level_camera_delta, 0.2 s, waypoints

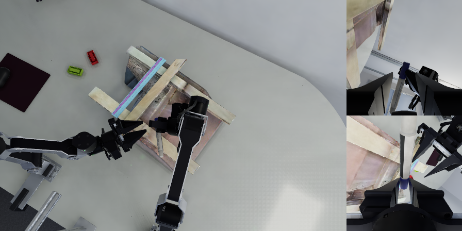R -56 989 283, -60 75 29, -79 -61 -6, 18. L -115 1002 276, 93 -3 37, -19 -90 39, 43. Camera 1290, -1 95 30, 100 1 0

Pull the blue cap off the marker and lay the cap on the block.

R488495504501499501482 L502498489509507499501
